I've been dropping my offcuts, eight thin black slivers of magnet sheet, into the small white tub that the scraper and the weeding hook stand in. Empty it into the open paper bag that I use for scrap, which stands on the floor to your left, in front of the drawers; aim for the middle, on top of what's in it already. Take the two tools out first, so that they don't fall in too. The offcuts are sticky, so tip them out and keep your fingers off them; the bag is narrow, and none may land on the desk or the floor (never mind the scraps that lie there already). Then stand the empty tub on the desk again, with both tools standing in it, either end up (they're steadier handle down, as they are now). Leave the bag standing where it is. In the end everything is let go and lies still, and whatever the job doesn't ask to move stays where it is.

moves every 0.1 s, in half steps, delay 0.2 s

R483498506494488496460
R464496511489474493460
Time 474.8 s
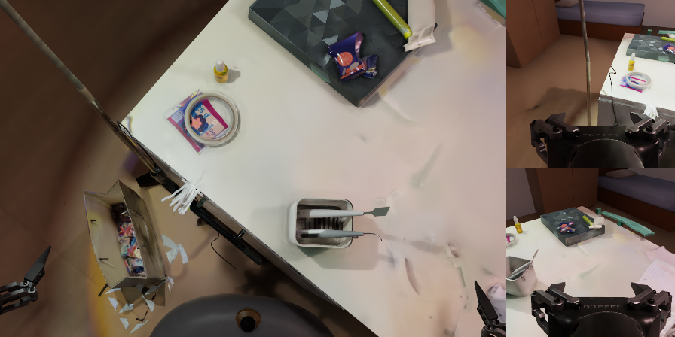C581 R594676246486556582598497519102e577638102 L425677262528557577594500465102e411630113

R451490517488466491460
R451492517488464489479e627464542
R449492518487464488491e638452553
R450498514485464486500
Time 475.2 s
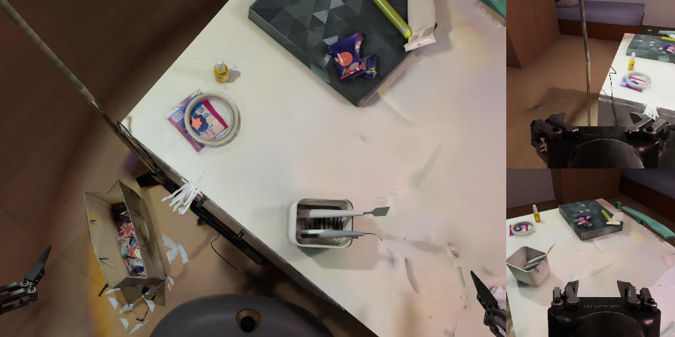C581 R587676248475563574593495536058e592636107 L425677262528557577594500465102e411630113

R448494516485462488500
R449492518486462490500
R456498513485464486500
R455502512485464486500e607386628
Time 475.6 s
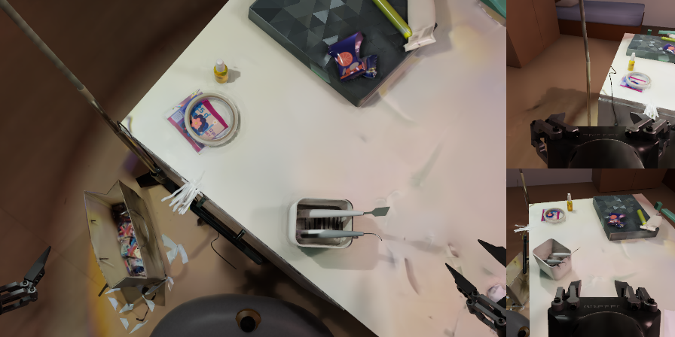C581 R576673252462572558580494560053e619624122 L425677262528557577594500465102e411630113

R456502513485464486500
R457500515485464486500
R457502517486464484500
R459506517488464483500
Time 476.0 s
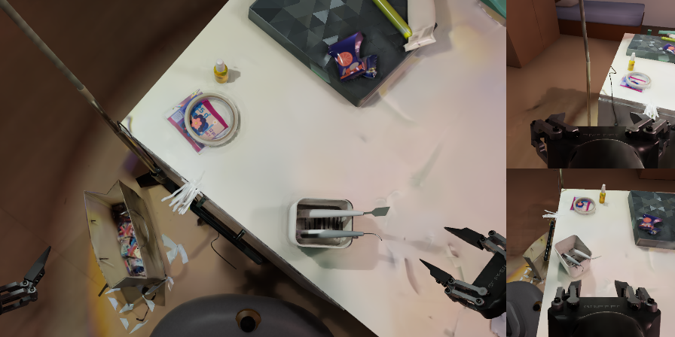C581 R566673255455581539561496579053e640601149 L425677262528557577594500465102e411630113

R461514516488466479500
R463520515489468476500
R459526515491468474500
R459528515491472474500e420402658
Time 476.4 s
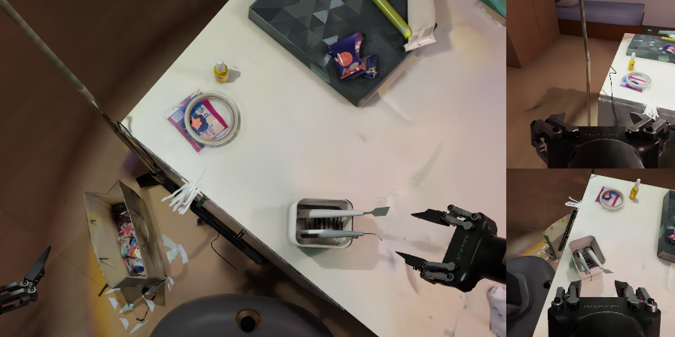C581 R556674258458589520539498592053e642574182 L425677262528557577594500465102e411630113

R475518507494484483500e435424599
R486518509498486484500
R482520509496484482500
R475518509496482482500e421450581
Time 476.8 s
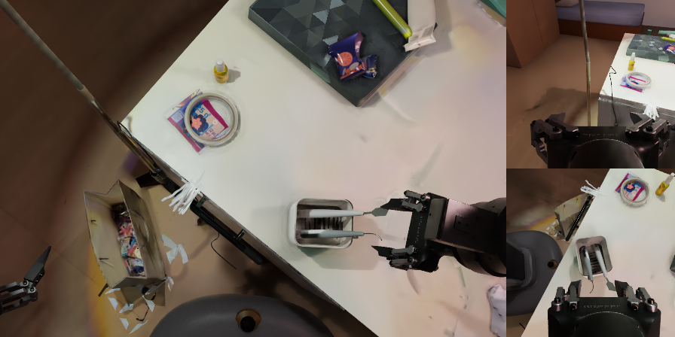C581 R550678260469594510524498597053e631558207 L425677262528557577594500465102e411630113

R486512507499490490500e431448556
R494510506499492490500
R494510506497492491500
R489508506497492492500e441468536
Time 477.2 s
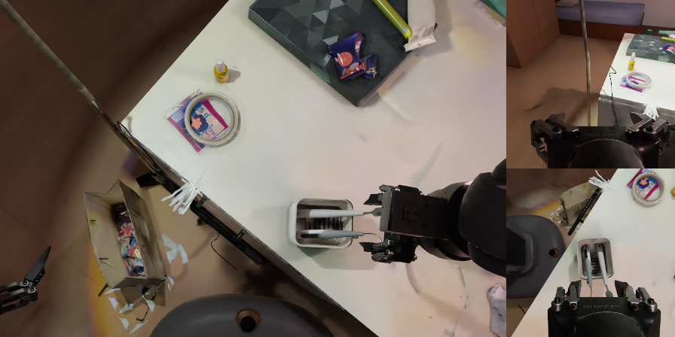C581 R545681262477597505514498599053e618550220 L425677262528557577594500465102e411630113

R491508503499494492500e435460532
R496508506500492489500
R493508505497492492500
R493506505498494494500e444474522
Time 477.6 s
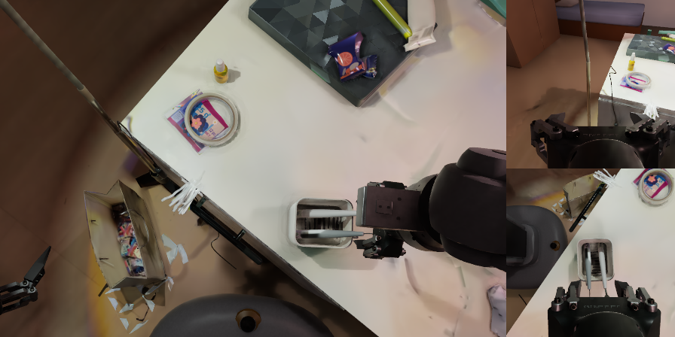C581 R543683263484599502509499600053e606544228 L425677262528557577594500465102e411630113

R497504503e456476513
R504500505
R503500503
hold
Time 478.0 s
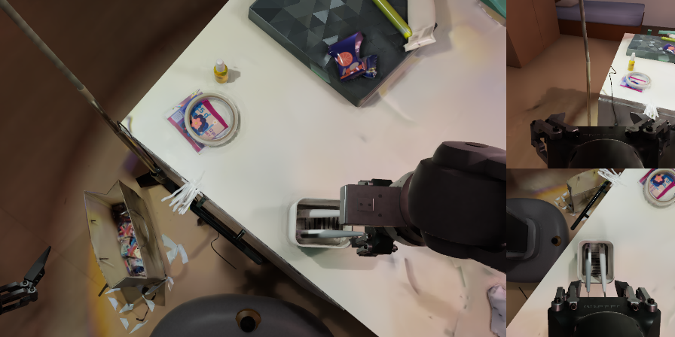C581 R542684263487599501505500600053e598540231 L425677262528557577594500465102e411630113

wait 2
R499530498
R499558496
R500570489 Le477476500
R500564494e475534538 Le470468500
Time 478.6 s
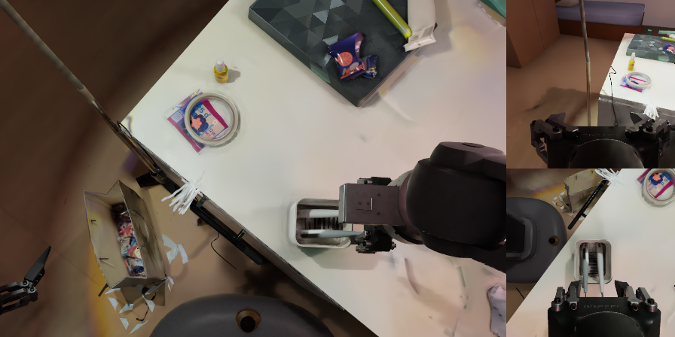C581 R542687264487599502505499600053e597542233 L425677262528557577594500465102e411629113

R501554496e473526533 L501504497
R503546497
R501526497500500500460 L530504502500510500500
R501508497500500500460 L560508502501520497500e446472521
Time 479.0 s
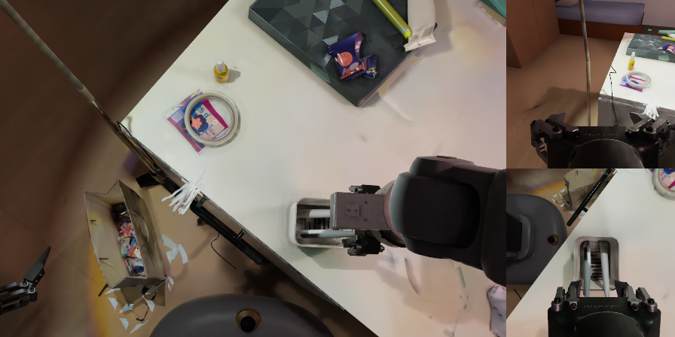C581 R542699263487599501505499600053e594549240 L425677262528557577594500465102e407626113

R500502500500500500460 L565508503501520497500e441472525
R500502500498500501477 L561514499500520500500
R499500498498500501482 L568512501500522500500
R500500500500500500482 L572512504499522498500
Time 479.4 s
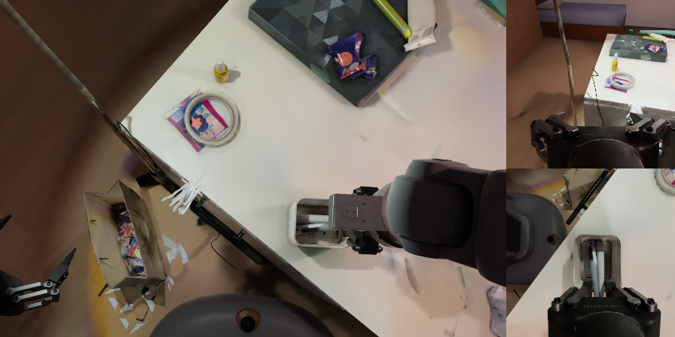C581 R542701263487599501505499600019e594551241 L436678262538557573589500454102e400624117

R499502498500500500482 L549508502499516498500
R508484497 L547510500499516498500e454490538
R516466497 L562512501499520498500e446492551
R520456502 L571512502501524497500
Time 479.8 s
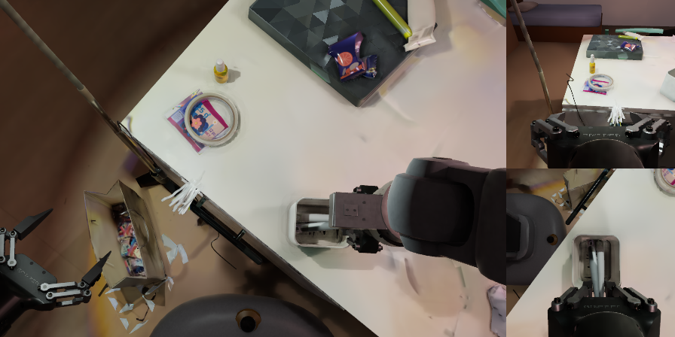C581 R542701263487599501505499600019e594551241 L447680263547556568582500443102e394625123

R511468500e500468481 L547508502502516499500
R513464500e500464475 L547510500500514500500
R521450499 L562512501499520498500
R524440502 L571512502499524498500e453506578
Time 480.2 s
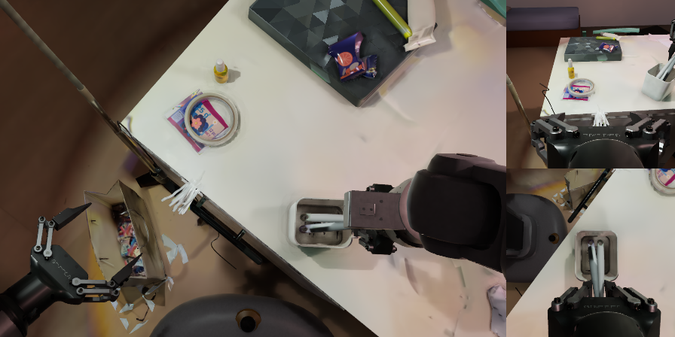C581 R545694263487599501505500600019e595544236 L461682263558555560572500431102e385627134

R518460502 L545512501500514500500e463496558
R520462502 L546510499499514498500
R525452498 L563512499499520498500
R527442503 L569512503500522500500
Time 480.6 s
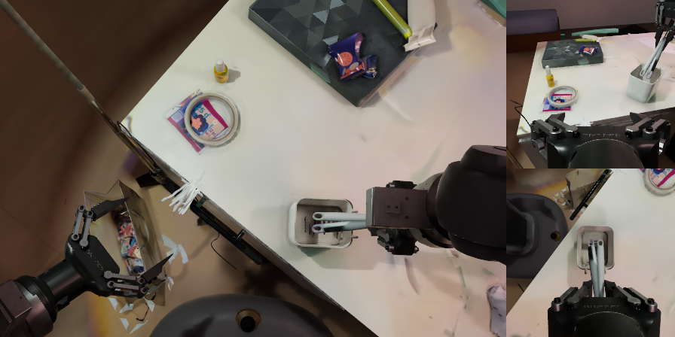C581 R549684263487599501505500600019e597537228 L473684264566555552562500422102e378629146

R518460502 L544512499497516499500
R527476505 L544514499499516498500
R539480503501502502490 L558516501500520500500
R547478507501504504490 L566514502500522500500e498524584
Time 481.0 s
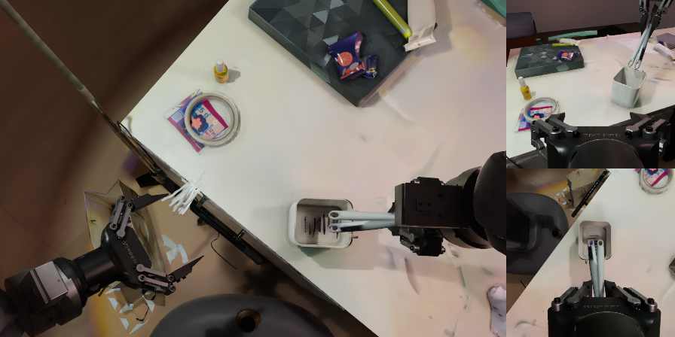C581 R554676263487599501505500600019e600531221 L485685264573554542550499413102e376634160

R532484508 L541512502500514500500e495510559
R533490510501504502490 L540516501497514499500
R537492508 L557518499497518499500
R542492511501504504490 L563514503499518498500
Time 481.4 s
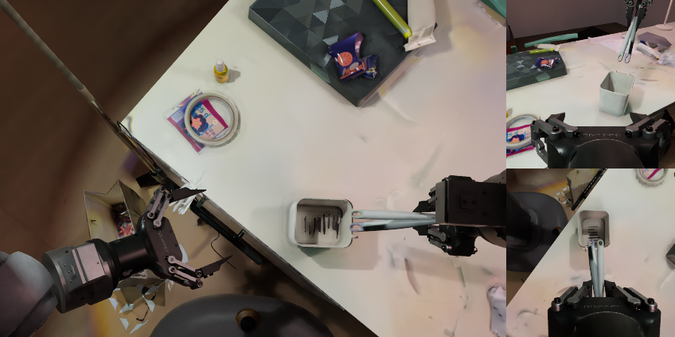C581 R562673263485599501506500600019e605530215 L497687264579553531537500407102e377640174

R541492509501504504490e533510473 L562516501499520498500
R546494509501504504490 L563518503500522500500
R526496508 L536514504498512501500
R524496507 L529512503497508499500
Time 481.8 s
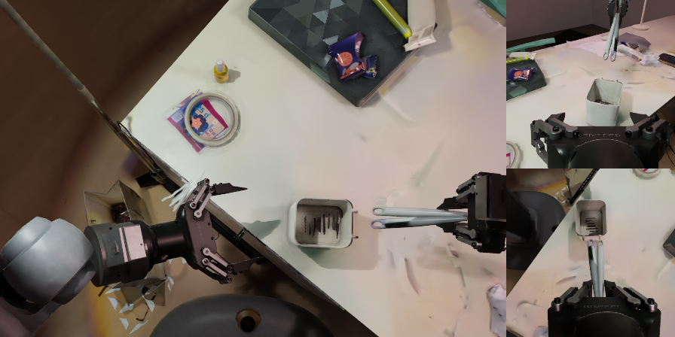C581 R569672264484599501507500600019e609531211 L510688264583552520524500403102e382647185

R527494505501502502490 L538516499497512499500e518510545
R522496507 L526510501499508498500e509502533
R517496507 L518510502500506500500
R518494504 L525512498498508501500
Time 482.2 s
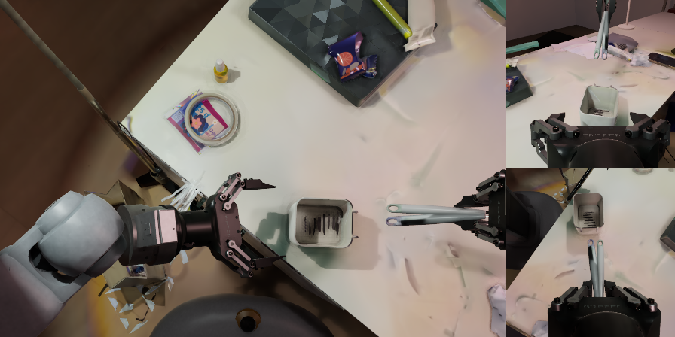C581 R575671265482598502509500600019e612532208 L520690265585552511512500401102e389652196

R517496505501502502490 L520508502
R515496505 L511510502498502501500
R514496504 L513512500498504501500
R512496504 L513508500
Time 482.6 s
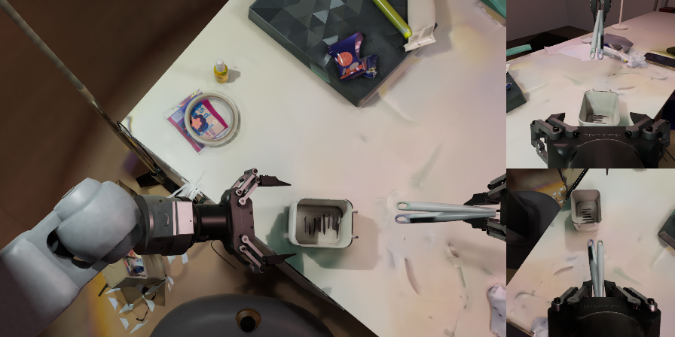C581 R578671265482598502510500600019e613532207 L524691265585552507507501400102e392653200

R510498505 L508508499499502498500
R510498505 L508508499499504498500e499494515
R510498503501502502490e512508492 L507508502e498492518
R507498502e512508492 L501508502
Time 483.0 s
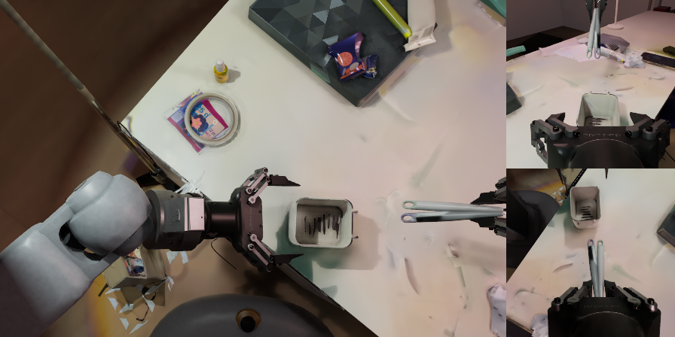C581 R581671266481598502510500600019e614533206 L528691265585552503503501400102e394655203

R503496503 L500508500498500501500
R501496504 L504508501498502501500
L504508501
L499508498
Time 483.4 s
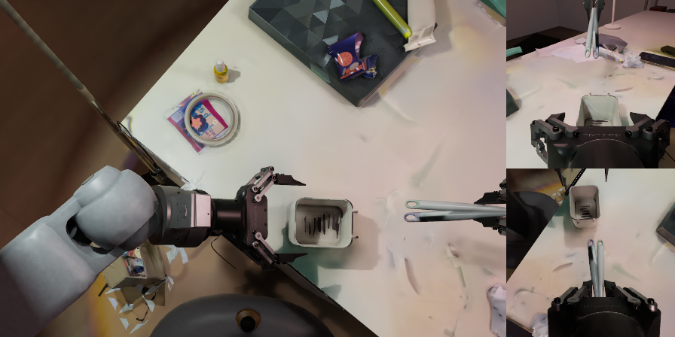C581 R581670265481598502510500599019e615533205 L530692265585552501501501400102e395654206

L496506499
L496506499
L496506499
L496506499
L497506497
L497504499
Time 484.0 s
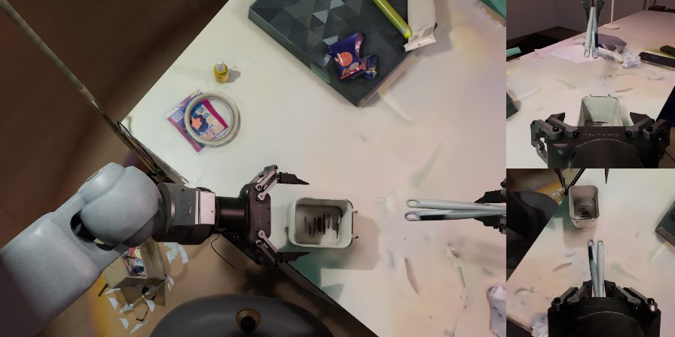C581 R582670266481598503510499599019e615533205 L530692265585552501500501400102e396654207

hold
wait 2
L508504497499502490500
L516506497500506481500
L518516498499504479500
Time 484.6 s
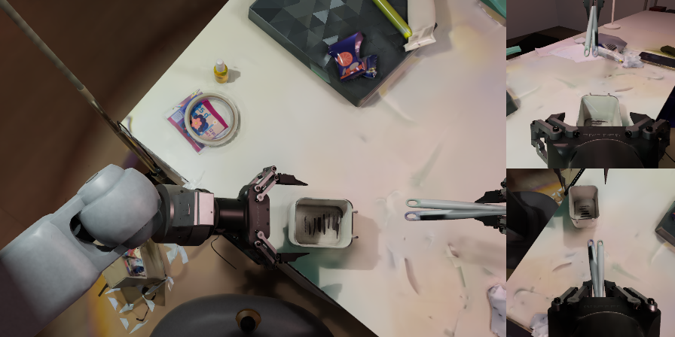C581 R582670266481598503511499599019e615533205 L531692265586551500500500400102e396655207

L521516499498504477500
L520534497497504484500
L518550502497500492500
L516552498
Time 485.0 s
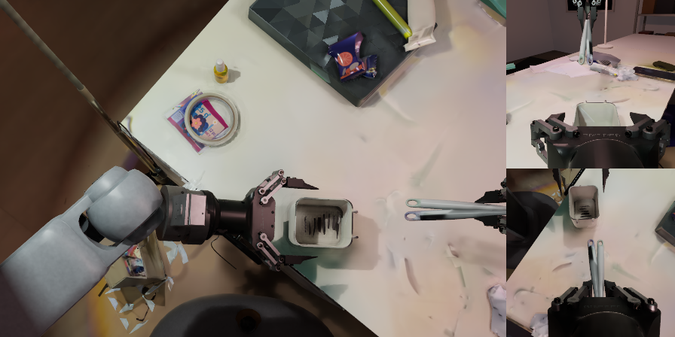C581 R582670266481598503511499599019e615533205 L535695264593537497496501400102e399658204

L515548499
L509524501500500500460
L503506501500500500460
L501498502500500500460
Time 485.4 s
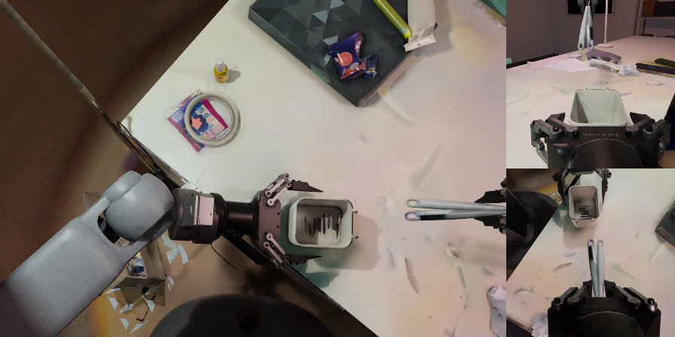C581 R582670266481598503511499599019e615533205 L537703264594534496496500400102e403661204

L501498502500500500469
L503498503502500499469
L501498502500500500469
L494464502
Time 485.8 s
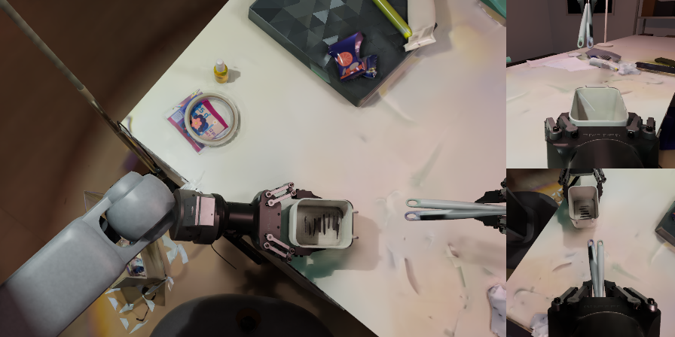C581 R582670266481598503511499599019e615533205 L537704263594534496496500400077e403661204

L485428501502500499490
L452416496512494498490
L425426486518490496490e427462432
L422464477518490496490e434462422
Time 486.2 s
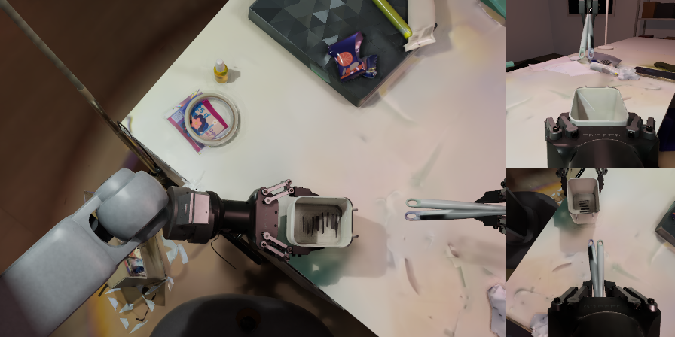C581 R582670266481598503511499599019e615533205 L536698264594535497497499400077e401659204

L434484481518490496490
L432498482516488497490
L457496486510492499490
L456500484510494499490
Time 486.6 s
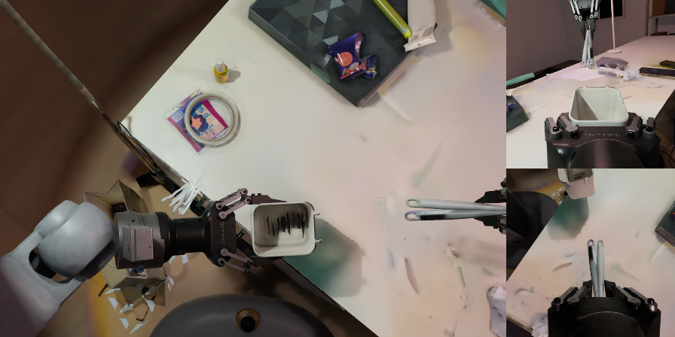C581 R582670266481598503511499599019e615533205 L519689261594531510506513401077e386650189

L443496488516492497490
L426510484515490501490
L456502488511492500490
L457506488509494501490e481468464
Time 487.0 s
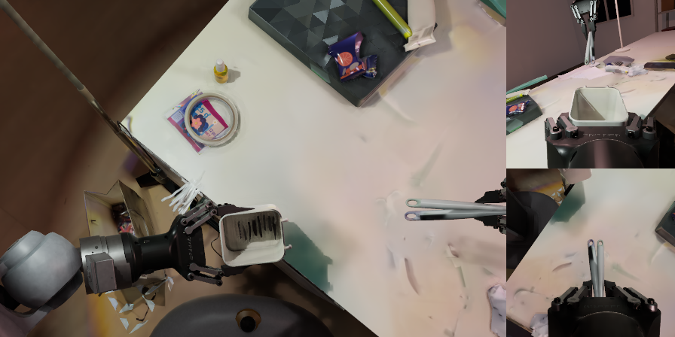C581 R582670266481598503511499599019e615533205 L507690259594529519513523404077e378641180

L442504487515492501490e477458459
L427514486516490503490
L456506488509494501490
L456510490508494504490
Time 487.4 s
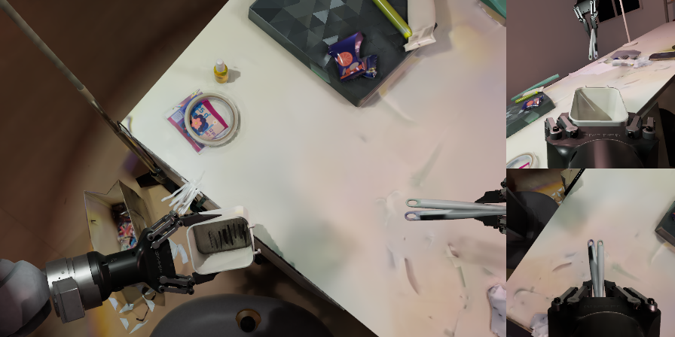C581 R582670266481598503511499599019e615533205 L496691257592527528519532407077e372632172

L441512489515492505490
L431520484515492507490
L454514491508494506490
L455516493508494506490e500484470
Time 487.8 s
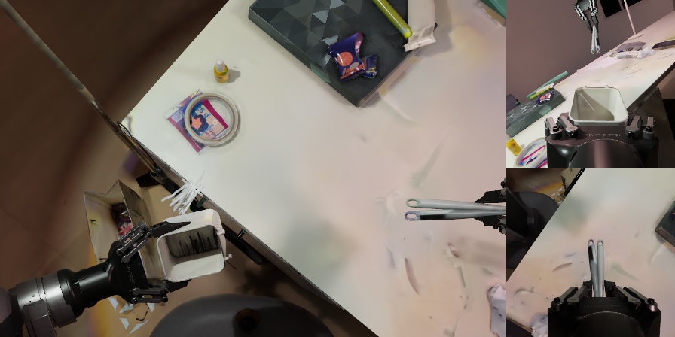C581 R582670266481598503511499599019e615533205 L485693254590526536523541412077e369624167

L442518491513494508490e502484459
L430528489514492510490
L455516493508494506490
L456520494507494508490
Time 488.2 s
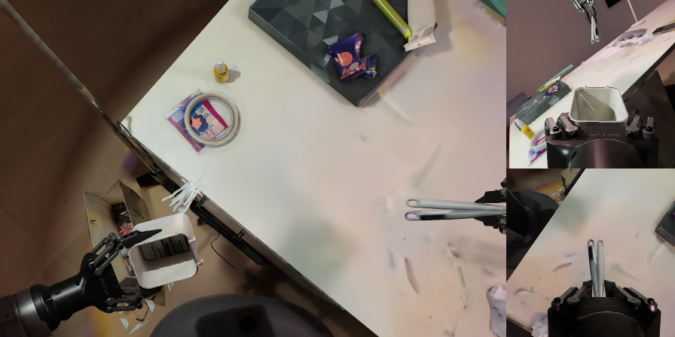C581 R582670266481598503511499599019e615533205 L474697252587528542524550417077e368619161

L444526497515494512490
L432534494513492512490
L456524496507494508490
L460526501508498510490
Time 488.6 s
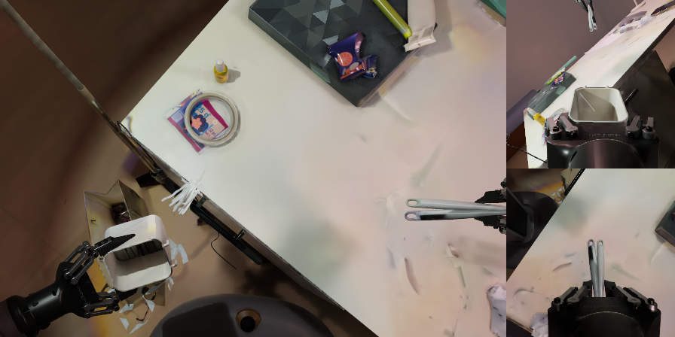C581 R582670266481598503511499599019e615533205 L463702251583530548523559423077e369618155

L451534507512498515490e499498503
L438546509512496517490e498498505
L462532501508500510490
L466536506506500511490
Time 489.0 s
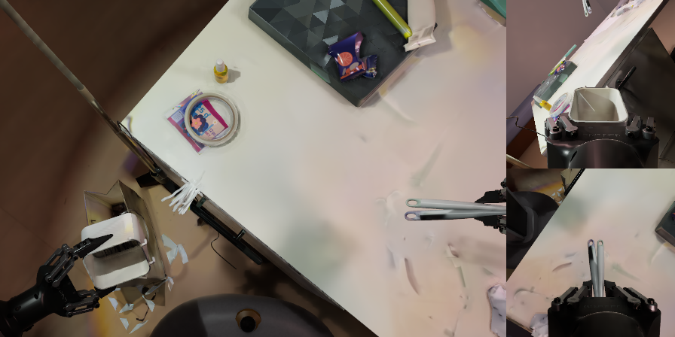C581 R582670266481598503511499599019e615533205 L453708252578533552519567428077e370618153

L463546515510502516490e497510520
L454556519511502519490e495510527
L468538511505502513490
L473540514503502514490
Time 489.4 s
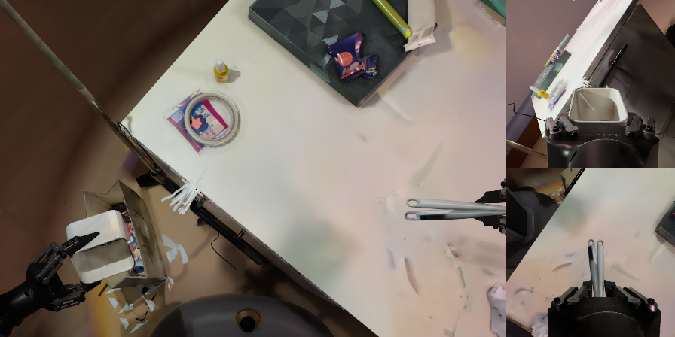C581 R582670266481598503511499599019e615533205 L445717254575537554512574433077e370620155

L472552523507506519490
L466558529507506521490e499522539
L477540519504502511490e492504537
L479540518505504513490
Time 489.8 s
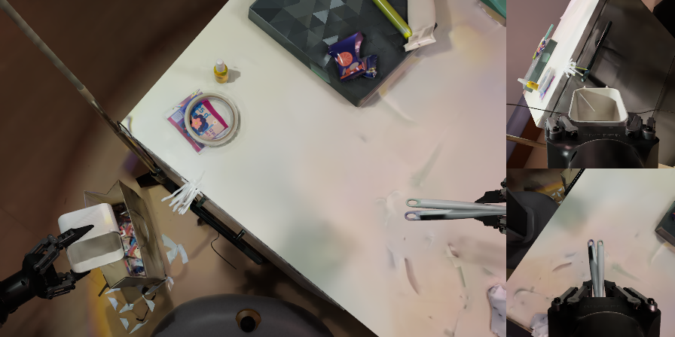C581 R582670266481598503511499599019e615533205 L439726258572544554500577437077e371624158

L474556522505506520490
L469560532505506520490
L479540520504504511490e502516529
L479540520505504513490e501512532
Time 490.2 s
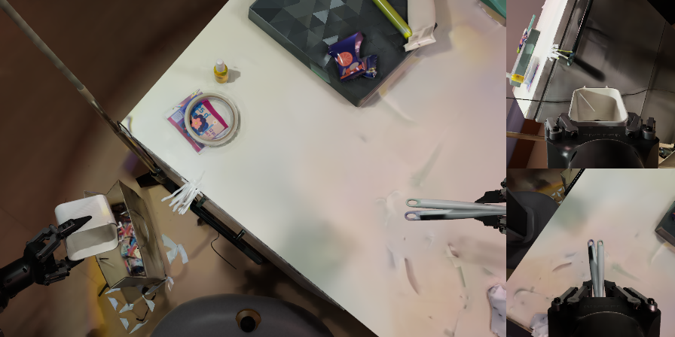C581 R582670266481598503511499599019e615533205 L435736263569550553488579440077e371628164

L474556522505506520490
L471560532505506521490
L481542517503504514490
L478540521505504513490
